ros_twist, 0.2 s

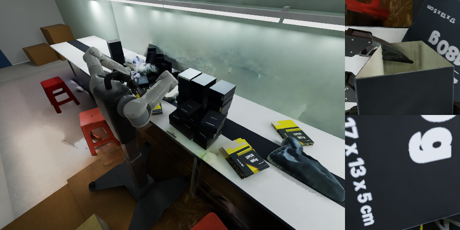R 323 200 59, 14 59 -80, 97 -23 0, 30. L 325 294 150, -1 -65 -76, -4 76 -65, 57. Camera -295 -755 974, 52 52 -67, 69 -72 -1

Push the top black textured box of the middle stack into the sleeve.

right_twist: {linear: {x: 0.004, y: -0.013, z: 0.000}, angular: {x: 0.01, y: 0.01, z: -0.02}}
right_gripper: {position: 0.071}
left_twist: {linear: {x: -0.004, y: 0.005, z: -0.004}, angular: {x: -0.59, y: 0.13, z: 0.28}}
left_gripper: {position: 0.055}
